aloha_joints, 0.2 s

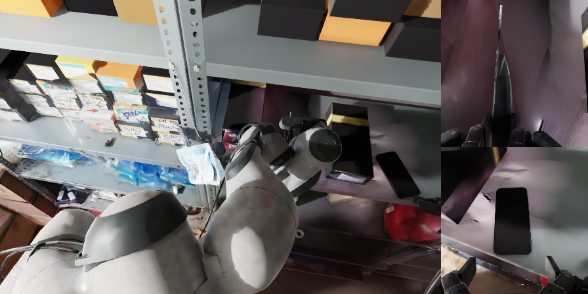R joints -12 -10 -25 -155 61 150 -114, 406 -525 451, 54 23 -81, 39 -92 0, 89. L joints -101 41 54 -117 -22 155 -47, 486 -141 402, 44 5 -90, 12 -99 0, 28. Camera 4 -13 1200, 50 11 -86, 20 -98 0
[-1.759, 0.722, 0.945, -2.041, -0.376, 2.702, -0.814, 0.32, -0.208, -0.181, -0.432, -2.697, 1.066, 2.615, -1.987, 1.00]

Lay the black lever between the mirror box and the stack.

[-1.750, 0.732, 0.934, -2.034, -0.381, 2.710, -0.814, 0.00, -0.208, -0.181, -0.432, -2.697, 1.066, 2.615, -1.987, 1.00]
